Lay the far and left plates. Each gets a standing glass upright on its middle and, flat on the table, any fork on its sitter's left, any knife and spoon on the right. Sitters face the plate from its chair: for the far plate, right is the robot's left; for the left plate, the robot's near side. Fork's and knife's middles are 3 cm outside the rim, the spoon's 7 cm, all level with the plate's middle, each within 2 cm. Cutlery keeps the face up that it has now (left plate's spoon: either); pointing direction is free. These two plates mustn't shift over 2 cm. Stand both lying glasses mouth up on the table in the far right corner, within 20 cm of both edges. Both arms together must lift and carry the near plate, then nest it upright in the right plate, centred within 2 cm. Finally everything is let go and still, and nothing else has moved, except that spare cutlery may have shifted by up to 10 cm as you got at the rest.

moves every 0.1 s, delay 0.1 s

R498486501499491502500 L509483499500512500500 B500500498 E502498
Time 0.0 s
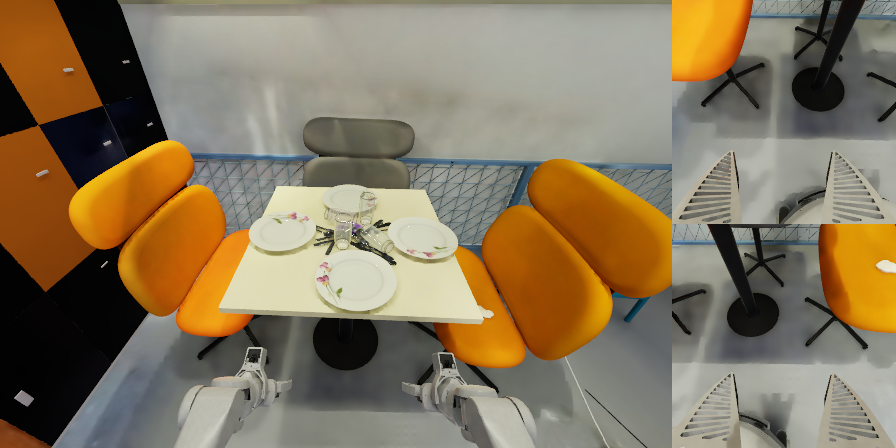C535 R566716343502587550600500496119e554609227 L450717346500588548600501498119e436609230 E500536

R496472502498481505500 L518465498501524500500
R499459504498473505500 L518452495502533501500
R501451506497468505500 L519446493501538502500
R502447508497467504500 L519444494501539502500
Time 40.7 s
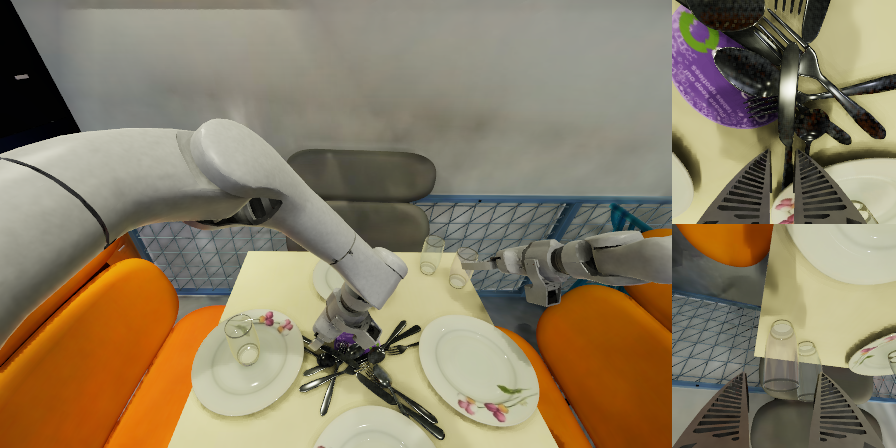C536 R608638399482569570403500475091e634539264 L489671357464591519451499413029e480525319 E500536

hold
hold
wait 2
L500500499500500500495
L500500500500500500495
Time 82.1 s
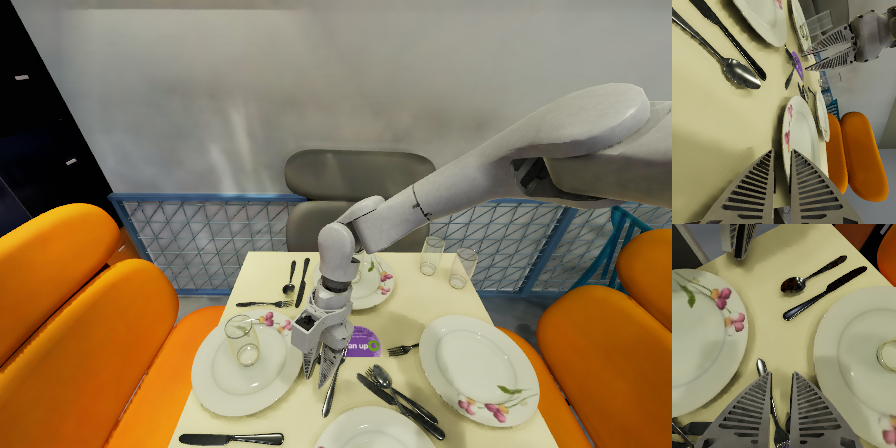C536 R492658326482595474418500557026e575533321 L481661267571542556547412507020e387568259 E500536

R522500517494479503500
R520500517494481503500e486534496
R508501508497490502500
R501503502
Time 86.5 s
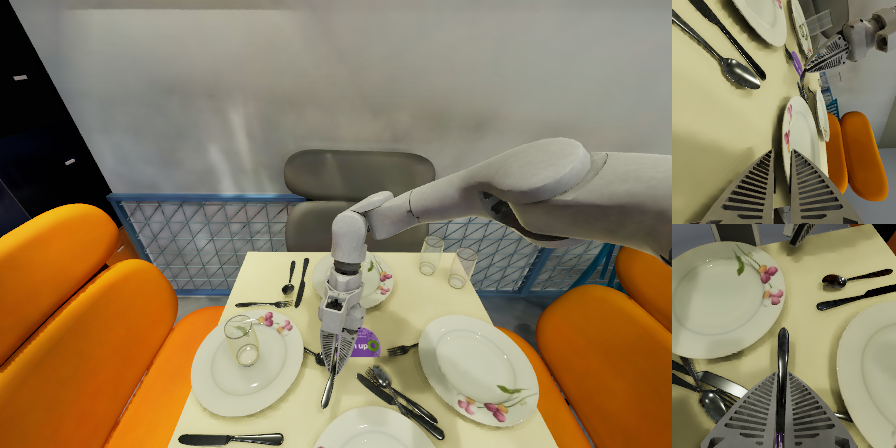C536 R503660332489591461404500528009e571545320 L481661267571542556547412507019e387568259 E500536

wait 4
R511497510500512500500
R523494520500525500500
R537492531501535499500
R542490535501539500500
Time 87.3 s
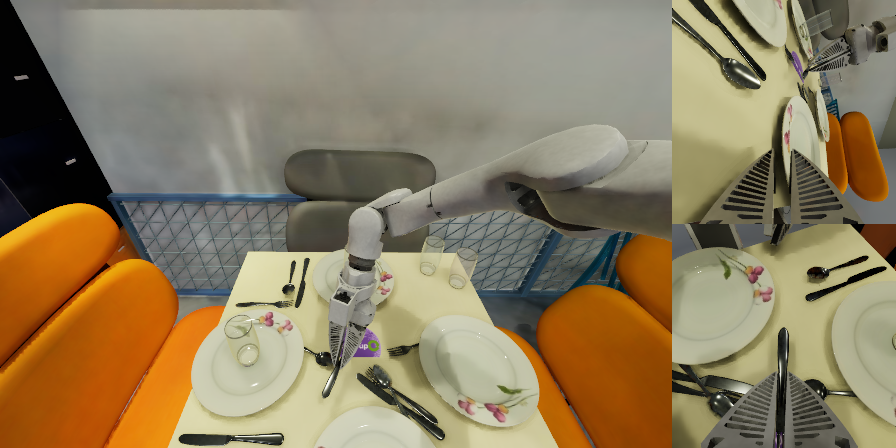C536 R506659335482591463410500543009e578542319 L481661267571542556547412507019e387568259 E500536

R543490538501540500500
R542491539501540499500
R541493539501540499500e546494476
R540494539501540499500e541499474
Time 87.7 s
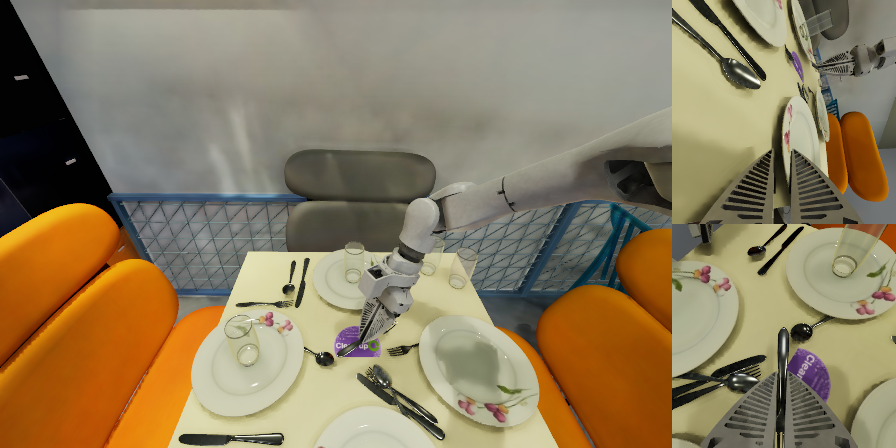C536 R523655351464591482453499588009e601533312 L481661267571542556547412507019e387568259 E500536

R538496538500540500500
R536497539500540500500
R534498541500540500500
R533500541500539499500
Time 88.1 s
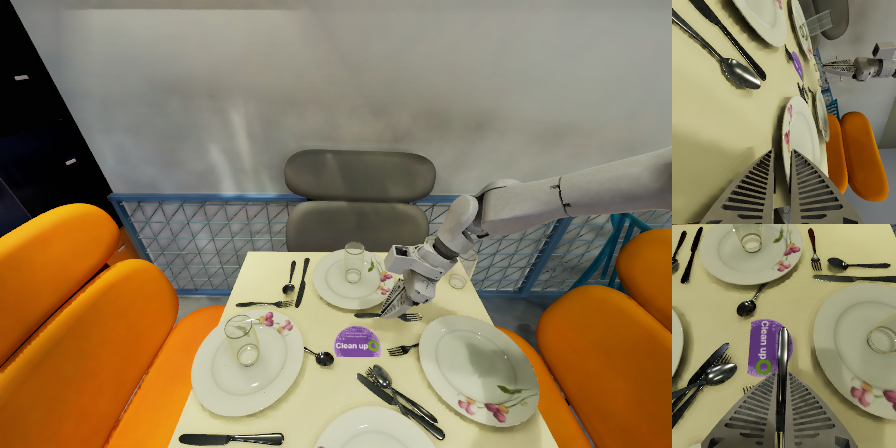C536 R535653364459591502503499600009e613532303 L481661267571542556547412507019e387568259 E500536

R531504541500539499500
R529508540500539499500e501521496
R528512541499538498500e494527502
R528519537498538498500
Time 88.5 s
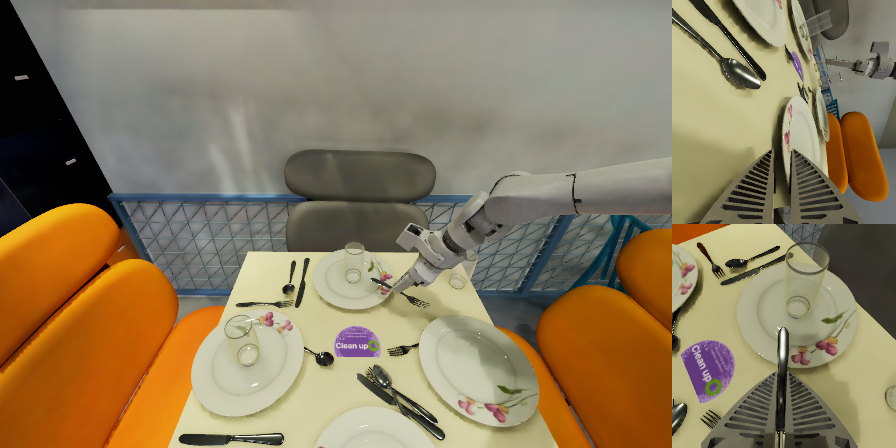C536 R547651387468590528563498577009e614537301 L481661267571542556547412507019e387568259 E500536

R523521539498538499500
R519519542499538499500
R517521542499537499500
R514523542499536499500
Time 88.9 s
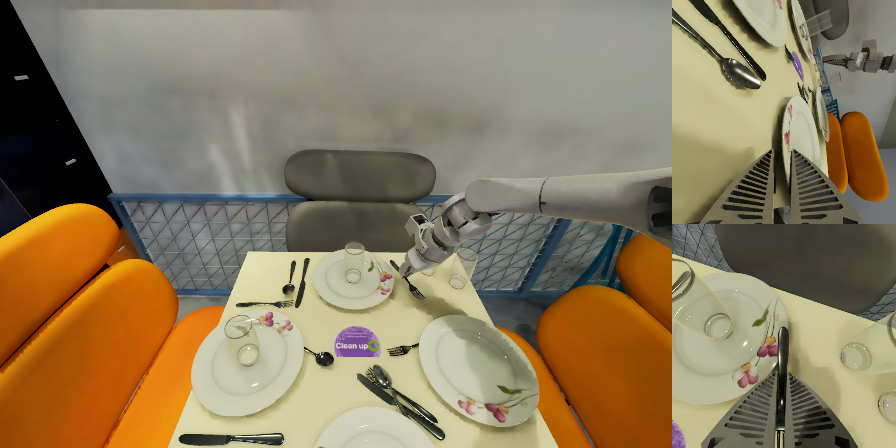C536 R557656405488591540595499530009e606548306 L481661267571542556547412507019e387568259 E500536

R509529529499525499500e457533511
R502534515500513499500e464531504
R502533500499505499500
R500522498
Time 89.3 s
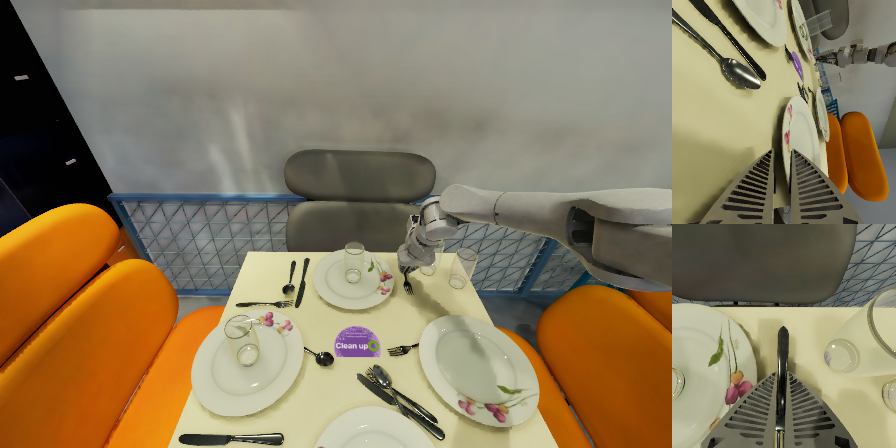C535 R561666416501591541600500499009e591558311 L481661267571542556547412507019e387568259 E500536

R499510500
R500505499
R501502499
R501502499
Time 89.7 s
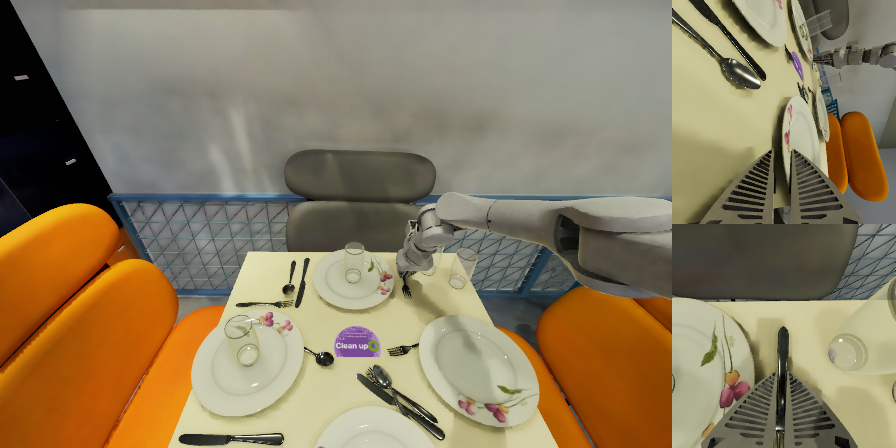C536 R561669417501591541600500498009e589560311 L481661267571542556547412507019e387568259 E500536

R502502499
R502502499
R501502499
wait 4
R500500500500500500516
